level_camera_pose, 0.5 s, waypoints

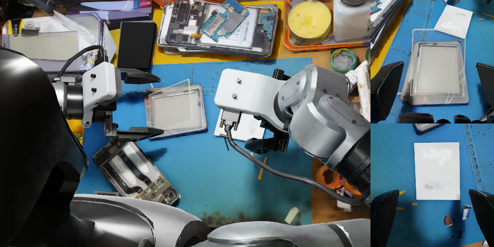R -77 690 219, -49 86 13, 30 3 95, 69. L -228 684 253, 85 53 6, 8 -2 -100, 77. Camera 729, -24 92 30, 97 26 0
R481672305451586513530503595069 L443671313585553506508498400077

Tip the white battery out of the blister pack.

R479676306455589512529502596069 L438661312589540519522499402077
